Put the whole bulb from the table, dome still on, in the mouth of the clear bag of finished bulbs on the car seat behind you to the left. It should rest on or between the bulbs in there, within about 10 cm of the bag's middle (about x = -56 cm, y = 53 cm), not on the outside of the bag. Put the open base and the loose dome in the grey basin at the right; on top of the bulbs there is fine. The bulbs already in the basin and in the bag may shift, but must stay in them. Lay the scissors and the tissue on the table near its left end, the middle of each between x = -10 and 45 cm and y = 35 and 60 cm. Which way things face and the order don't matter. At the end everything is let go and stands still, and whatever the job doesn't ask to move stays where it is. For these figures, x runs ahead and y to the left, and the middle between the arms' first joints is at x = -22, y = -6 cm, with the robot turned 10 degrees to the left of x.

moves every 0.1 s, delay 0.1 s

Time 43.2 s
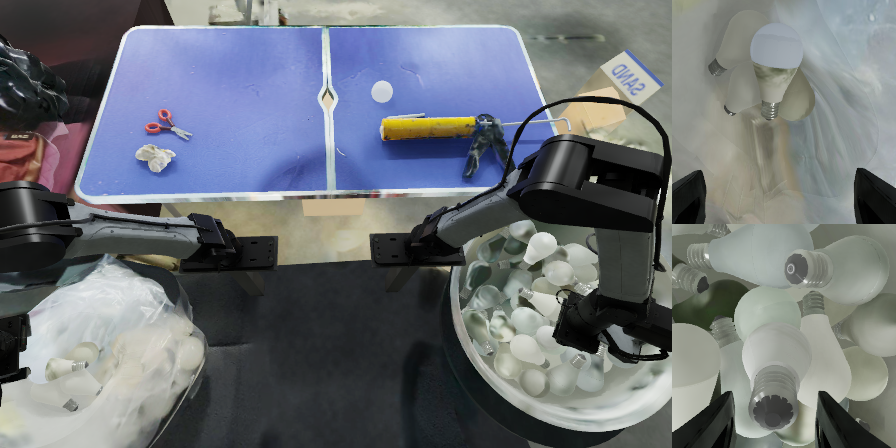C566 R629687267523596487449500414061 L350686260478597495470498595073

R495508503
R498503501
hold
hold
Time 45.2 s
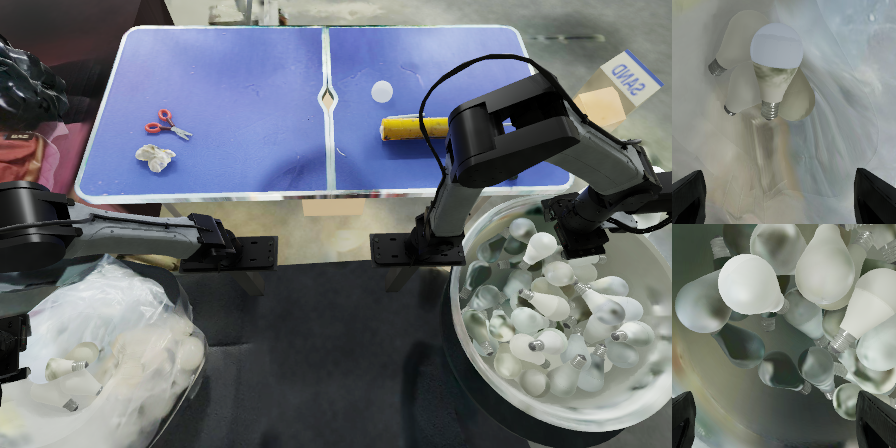C566 R623663325523597506525500403081 L350686260478597495470498595073

R486496580501478501500
R485495579500478500500
R487495579500478500500
R485493578500478499500
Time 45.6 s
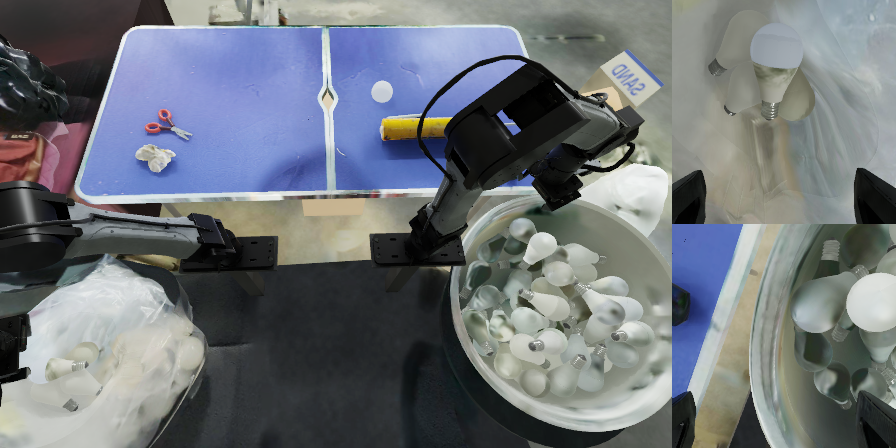C566 R617664349518598511549501413081 L350686260478597495470498595073

R484492578501478499500
R478493577501478499500
R474493576500478499500
R466493573500477499500
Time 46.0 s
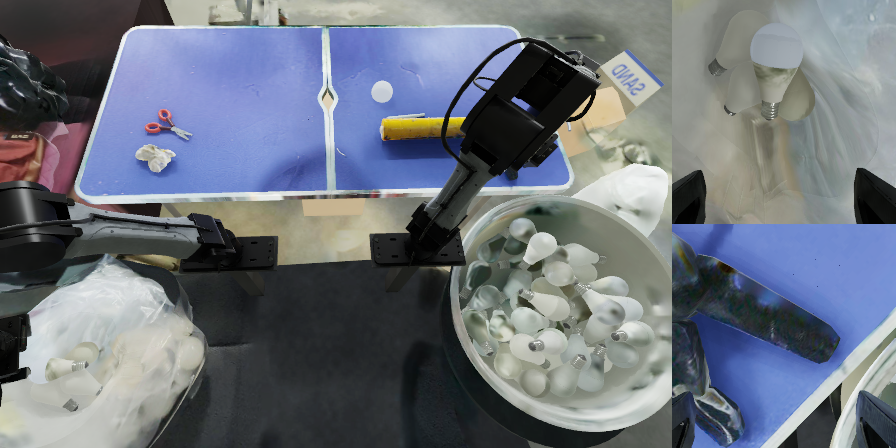C566 R609664376514598516572501430081 L350686260478597495470498595073

R461493571500477499500
R453494565500476499500
R448495561500476499500
R441495553499476500500
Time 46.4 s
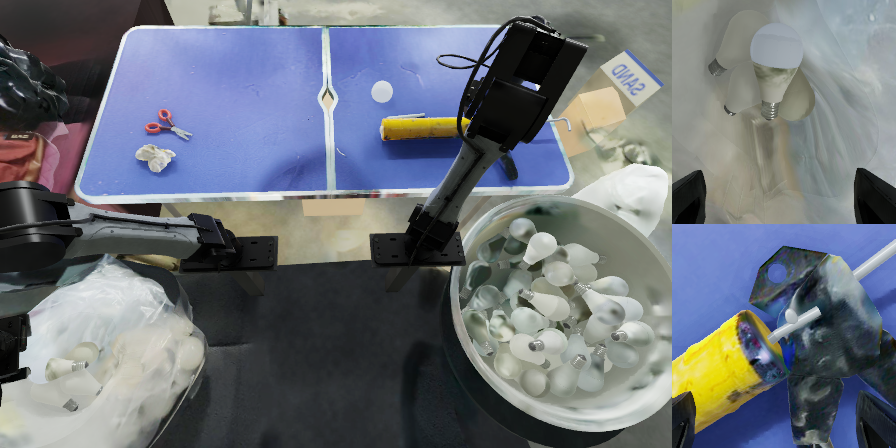C566 R591664402509597521590501456082 L350686260478597495470498595073

R436495548499475500500
R432495543499475500500
R430496541499474500500
R429499540499473500500
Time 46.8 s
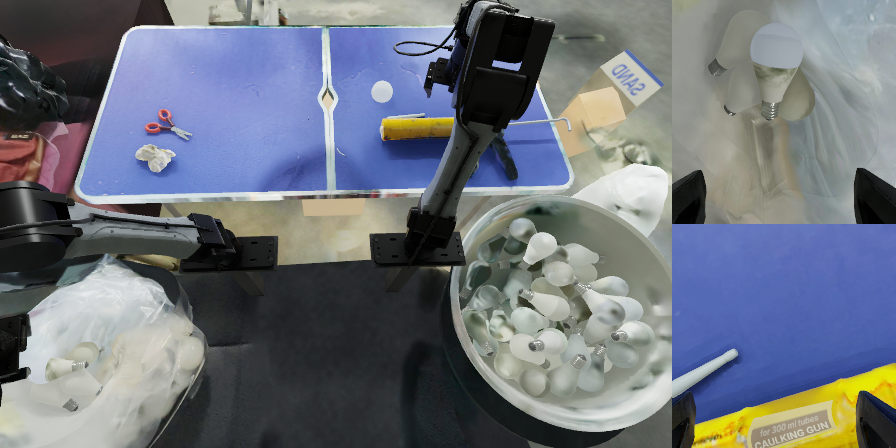C566 R571664416504597522598501479082 L350686260478597495470498595073

R429501540499473500500
R433507537499476500500
R436511534498480500500
R453512524498488500500
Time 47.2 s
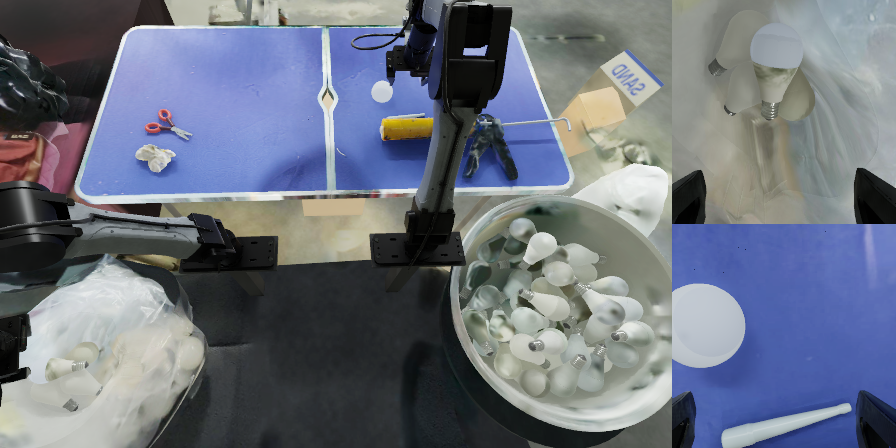C566 R548666430499597523600500505082 L350686260478597495470498595073

R466511517498493500500
R484504507
R494499504
R499496502
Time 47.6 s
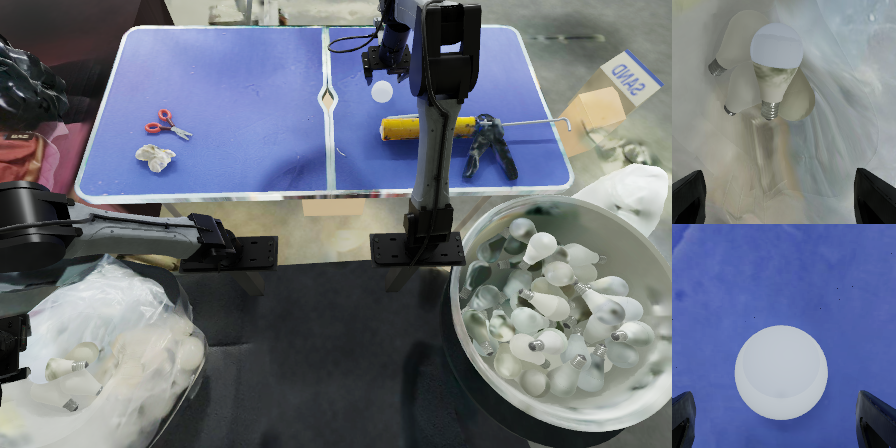C566 R539670434498598521599500512082 L350686260478597495470498595073

R499496502
R499495502
R499495502
R499497501
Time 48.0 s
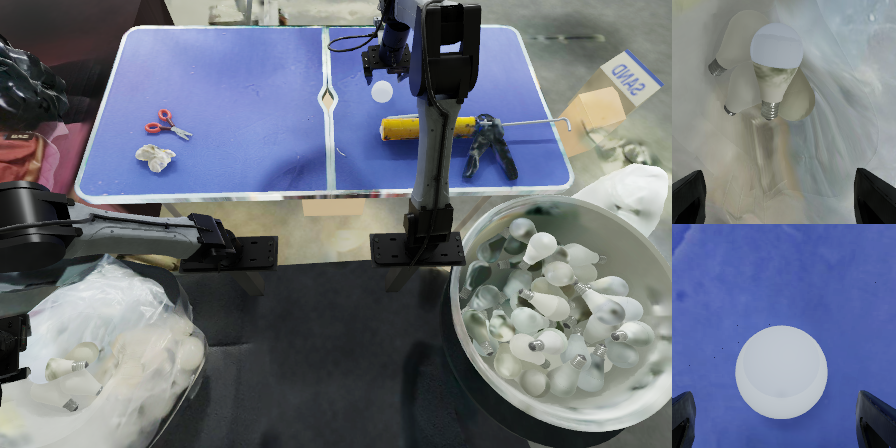C566 R539669434498598521599500512082 L350686260478597495470498595073

hold
hold
hold
hold
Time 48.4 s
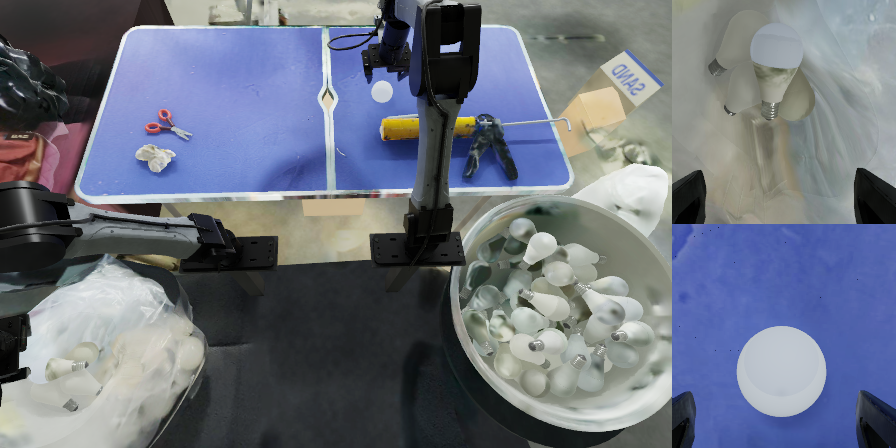C566 R539669434498598520599500512082 L350686260478597495470498595073

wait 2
R501506500
R502513500
R504522498500501500500
R505531497
R505531499
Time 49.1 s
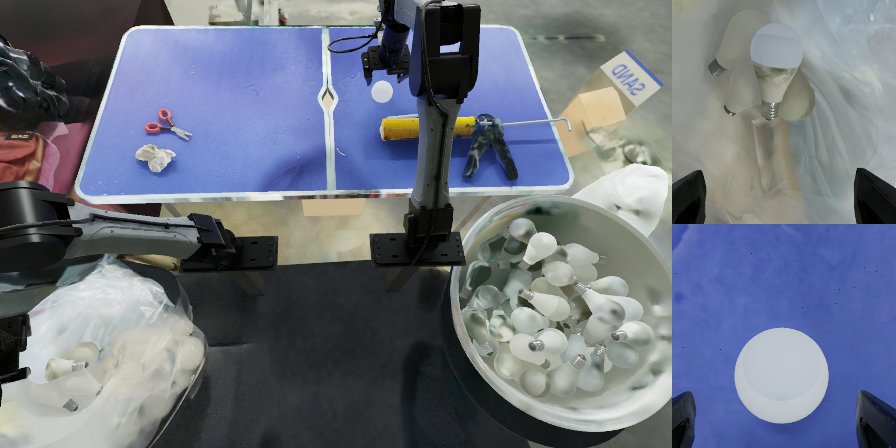C566 R539673433498598520599500512082 L350686260478597495470498595073

R504527502
R503518504
R503513502
R503509501
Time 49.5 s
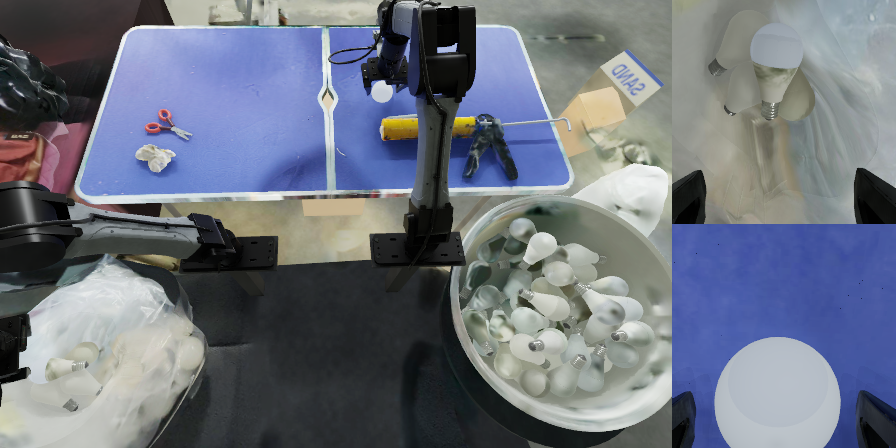C566 R539679434498598520599500511082 L350686260478597495470498595073

R503509499
R503508498500501500495
R503508497500501500495
R503508497499501500493
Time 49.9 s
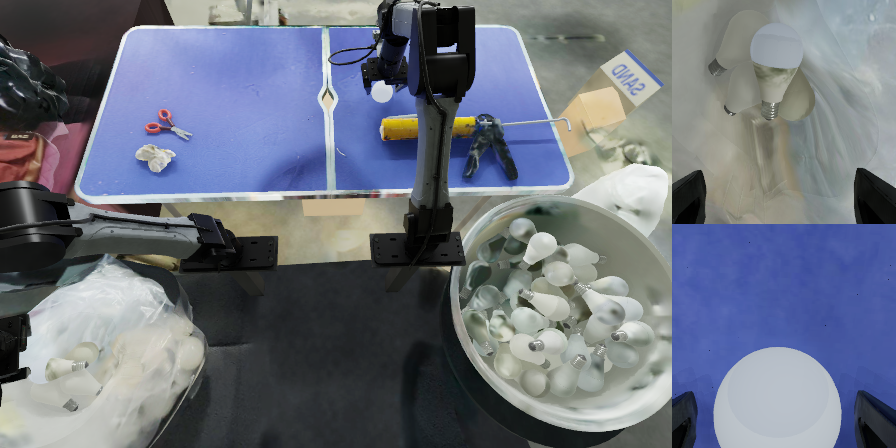C566 R539680434498598521599500511077 L350686260478597495470498595073

R503507497499501500493
R503504498500501500493
R502503498500500500493
R501501499500500500493
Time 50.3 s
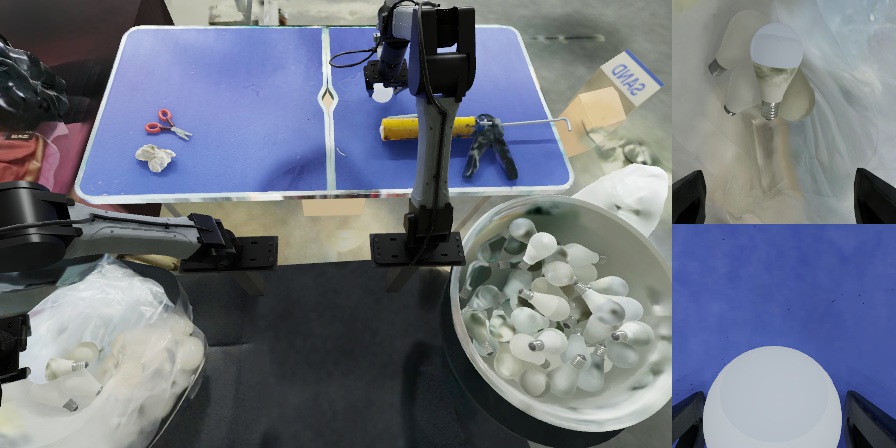C566 R540682433498598520599500510068 L350686260478597495470498595073

R500498501501500500493
R500498501500500500493
R500498500500500500493
R500498500500500500493
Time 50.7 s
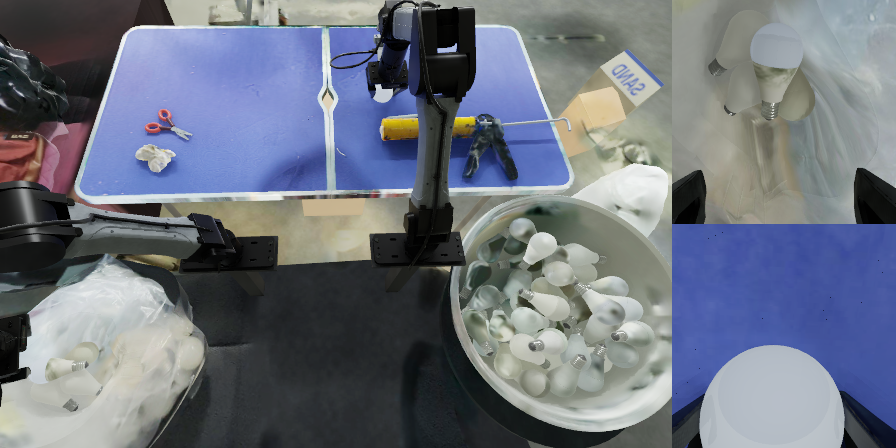C566 R540682433498598520599500510059 L350686260478597495470498595073

R500498500500500500493
R500498500500500500495
R500498500500500500495
R500498500500500500506
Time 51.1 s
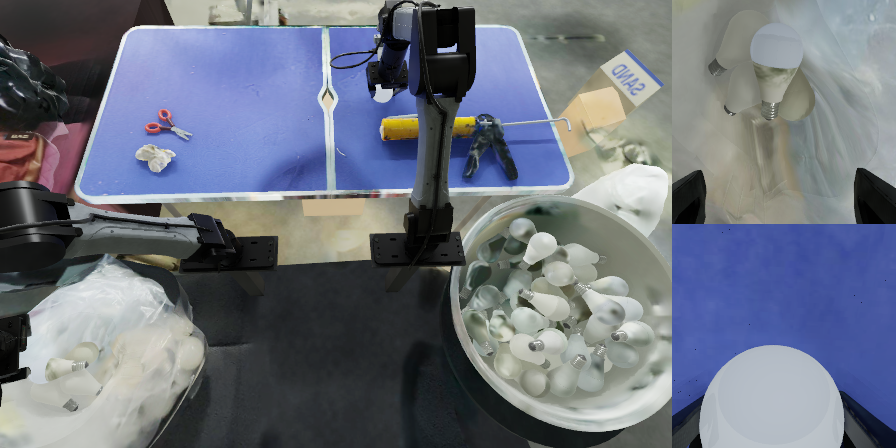C566 R540682433498598520599500510059 L350686260478597495470498595073

hold
R500498501
R500498501
R500498501
R500498501
R500498501
R500498501
R500498501
R500498501
R500498501
R500498501
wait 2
R500488501501503500500
R500478500501505500500
R507457495501511500500
R515439490501516500500
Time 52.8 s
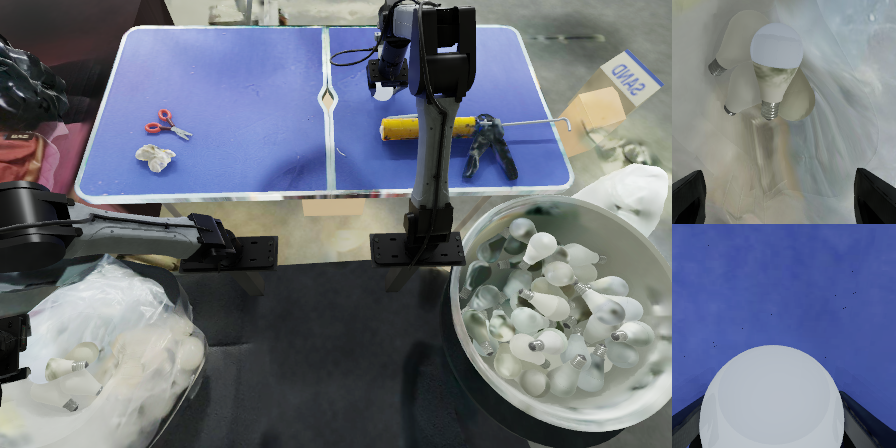C566 R540679434498598520600501507059 L350686260478597495470498595073

R534434478501521499500
R551438467501525498500
R565459454499526498500
R570480446496526498500
